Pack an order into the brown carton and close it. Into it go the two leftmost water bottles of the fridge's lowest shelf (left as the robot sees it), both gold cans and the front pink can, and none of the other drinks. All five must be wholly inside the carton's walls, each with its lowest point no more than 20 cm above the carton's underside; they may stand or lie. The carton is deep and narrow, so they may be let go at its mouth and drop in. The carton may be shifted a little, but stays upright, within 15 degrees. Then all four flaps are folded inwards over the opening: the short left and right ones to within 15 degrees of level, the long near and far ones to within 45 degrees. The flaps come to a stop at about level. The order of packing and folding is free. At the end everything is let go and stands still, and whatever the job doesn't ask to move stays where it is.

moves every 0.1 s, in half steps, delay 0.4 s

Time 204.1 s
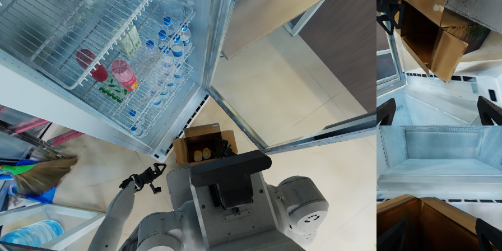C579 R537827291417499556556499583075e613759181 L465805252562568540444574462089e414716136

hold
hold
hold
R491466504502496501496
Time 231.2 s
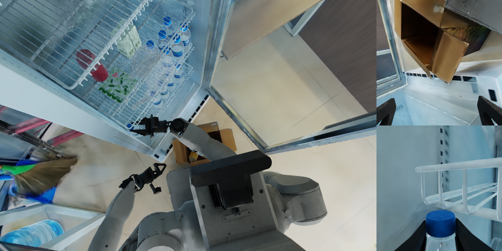C579 R435737296406468490489501599029e576773242 L465805252562568540444574462089e414716136

R532502502
R565502503501500502490
R592504504501500504490
R602512506499500504490
R599520500499502502490
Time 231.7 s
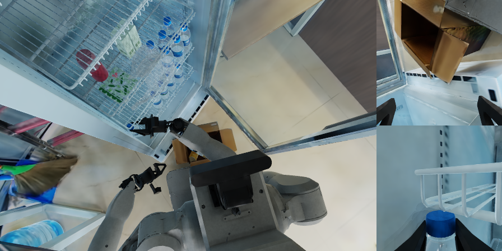C579 R436736296406467490489501599029e577773242 L465805252562568540444574462089e414716136

R597528493
R600550489498510493490e586494434
R569546491498510491490e559496443
R573560490495518488490e569490429
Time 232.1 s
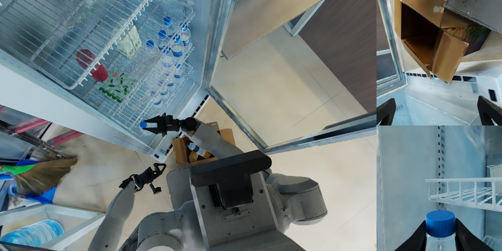C579 R452736298407464491491501600029e589774239 L465805252562568540444574462089e414716136

R550548484496512491490
R567556483497514489490
R552550493499512489490
R571558496499518489490
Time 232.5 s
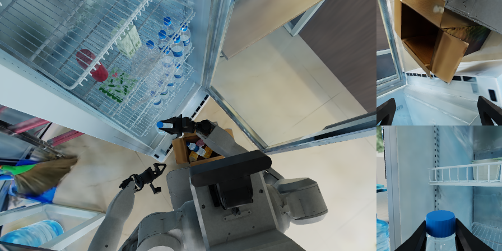C579 R469742299406466498498501600029e603773230 L465805252562568540444574462089e414716136

R551550489499510489490
R567560483495514488490
R549548486497510489490
R571558490497516487490
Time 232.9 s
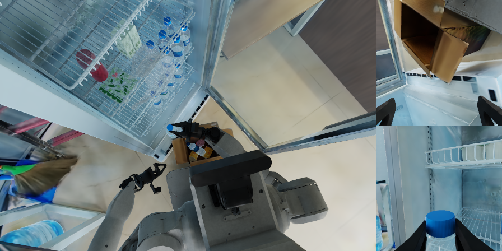C579 R480750298405472509509503600029e613770220 L465805252562568540444574462089e414716136

R551548489499510489490
R571560488497516489490e543470441
R551550489499512489490e527478453
R574564487497518487490
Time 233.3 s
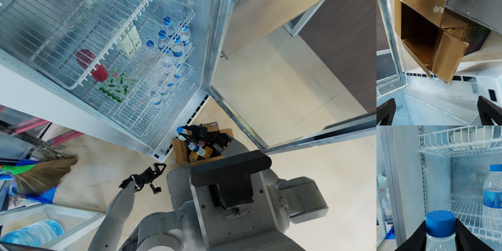C579 R491759297404478519518504598029e622766212 L465805252562568540444574462089e414716136

R596586482496522482490
R615600481495526480490
R607624481494526478490
R587630476493522481490
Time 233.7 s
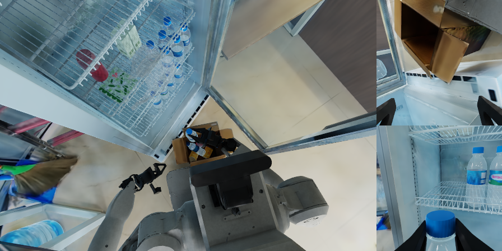C579 R503768297406484529529503596029e629761203 L465805252562568540444574462089e414716136

R555638481495512488490
R529644485497504495490
R509644496e448536517
R499634502e438542525
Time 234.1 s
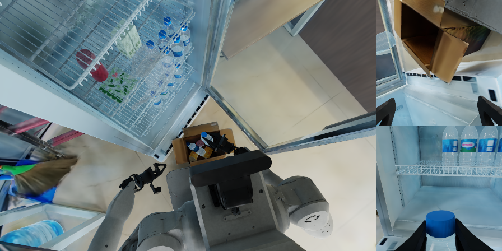C579 R524787296412496547547500588029e636754192 L465805252562568540444574462089e414716136

R494602500
R496578501
R497536497502496499540
R498512499501496498540
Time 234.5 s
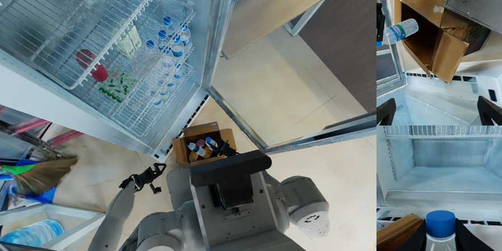C579 R530814294414500551551501586029e631756191 L465805252562568540444574462089e414716136

R497502497501498498540
R502514492497498495532
R503518488497498495519
R503518488497498495508
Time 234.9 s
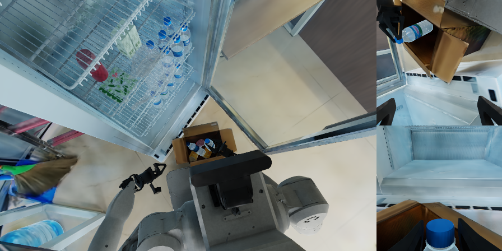C579 R529825294414498551551500586047e625761194 L465805252562568540444574462089e414716136

R503518488
R502514492
R503508497
R503506497
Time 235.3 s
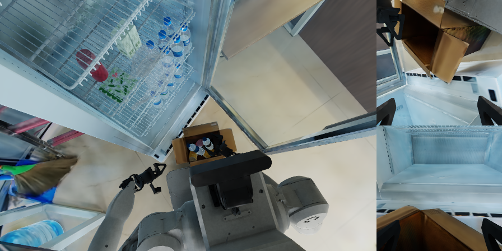C579 R528823295414497550550500586089e624761195 L465805252562568540444574462089e414716136

R501504498
hold
hold
hold
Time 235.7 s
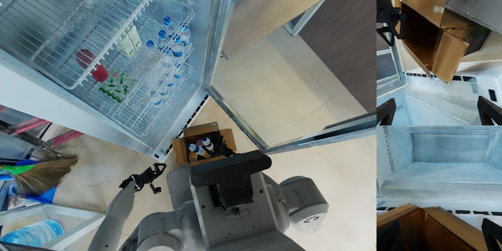C579 R528824295413498550550500587089e625760194 L465805252562568540444574462089e414717136

hold
R507480496502498486500 L518496511517502498500
R514460493506498470500 L534492521534502497500
R535444486509496457500 L553532549527496499500
R551446487510496447500 L559574574510492503500
R572466480510494440500 L553604605495488509500e563638573
R584482473511494443500 L547606618491486510500e569642584
R553494479507496467500 L543594604490488508500e563622581
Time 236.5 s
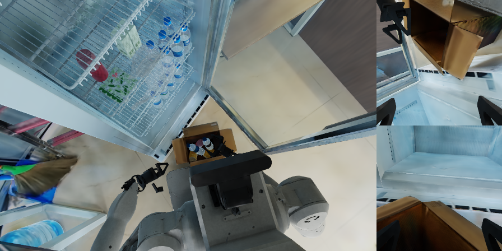C579 R530821293413510549548491587089e629757191 L470804254563560548445579474089e416719136

R557510472507498467500 L544594599488490507500e566614580
R569518465510498455500 L544588592486490505500e566606580
R564514461517496444500 L529560572491492502500e546574560
R550514466519496443500e548456500 L516530548e527542538
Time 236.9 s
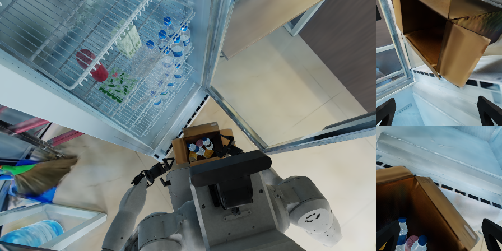C579 R543815291421538548538468587089e643746186 L476816263560563550444577470089e424733141

R537508479523498446500e537470508 L505504522
R533504478524498448500
R541508478523498446500 L497502495
R540512473523498446500e525484515 L499502496
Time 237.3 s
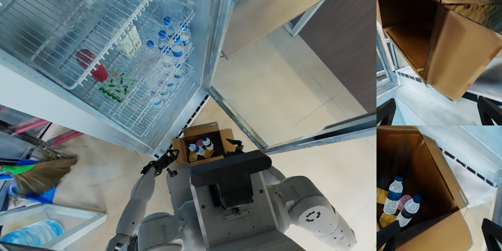C579 R556820285438558552523450584089e652737183 L482829275555567549444574462089e432747150

R538512473520498449500e526488526 L499502496
R539512477521498452500
R535508493519498461500
R524508494512500470500
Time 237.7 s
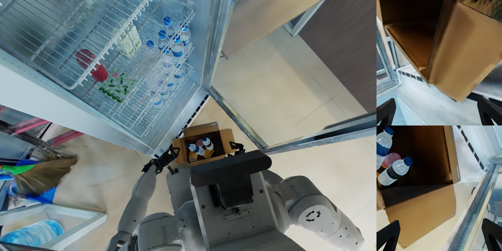C579 R563821282462568563499432573089e656734184 L482829277555567550444574462089e433748152

R511504497506500487500
hold
hold
hold
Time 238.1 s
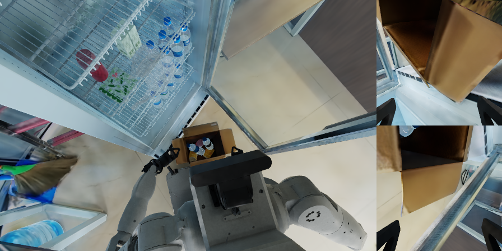C579 R570823276483568571476427564089e659732186 L482829276555567549444574462089e433748152

hold
hold
R497528505501494498500
R493556511502488499500
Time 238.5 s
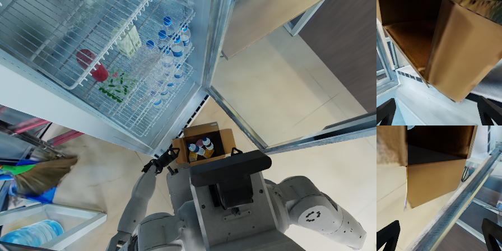C579 R571823276486568572473427563089e659733186 L482829276555567549444574462089e433748152

R495572519502486499500
R490568520504486499500
R483552541502492499500
R477538564
R473528578
